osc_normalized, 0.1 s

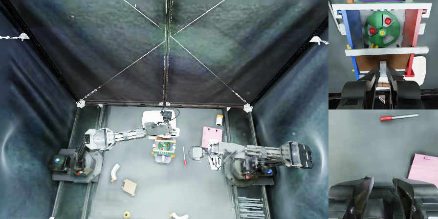R 26 -263 171, 0 -1 -100, 100 0 0, 32. L 159 -5 164, 25 -1 -97, 6 100 0, 9. Camera -212 12 1254, 44 -1 -90, 2 -100 2

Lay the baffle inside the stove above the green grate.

[0.000, 0.000, 0.000, 0.000, 0.000, 0.000, 0.00, 0.004, 0.000, -0.007, -0.006, 0.004, 0.005, 1.00]
